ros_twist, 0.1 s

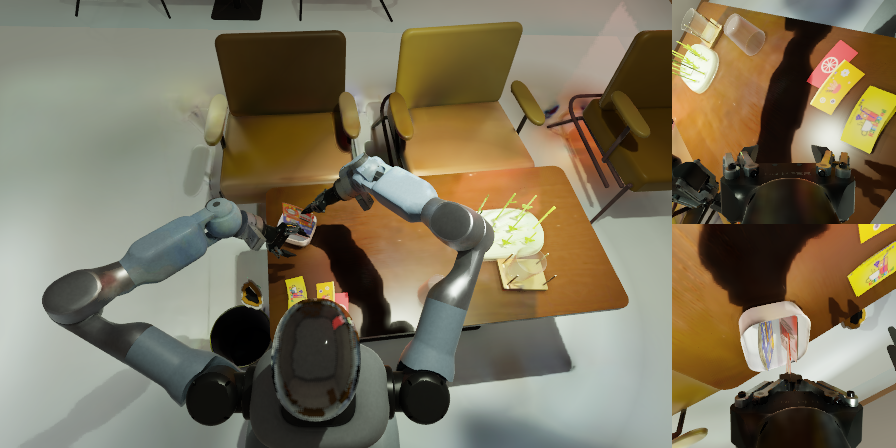R 576 65 132, 1 68 -73, -88 35 32, 1. L 440 65 156, 12 -63 -76, -58 58 -57, 73. Camera -95 -15 1231, 50 -2 -87, -1 -100 2

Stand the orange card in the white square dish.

right_twist: {linear: {x: 0.016, y: 0.010, z: 0.002}, angular: {x: -0.01, y: -0.11, z: 0.06}}
right_gripper: {position: 0.000}
left_twist: {linear: {x: -0.004, y: -0.002, z: -0.009}, angular: {x: 0.00, y: 0.00, z: 0.00}}
left_gripper: {position: 0.074}
